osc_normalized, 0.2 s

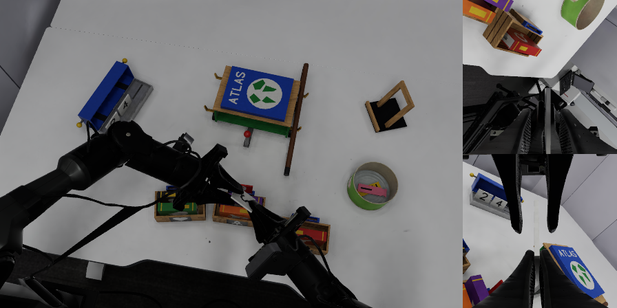R 235 -39 208, 68 73 -10, 61 -48 64, 2. L 251 4 221, -4 -83 -56, 61 -47 64, 22. Camera 30 -37 944, 38 7 -92, 19 -98 0

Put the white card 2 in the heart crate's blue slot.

[0.000, 0.000, 0.000, 0.000, 0.000, 0.000, 1.00, 0.005, 0.111, 0.069, 0.000, 0.000, 0.000, 0.55]
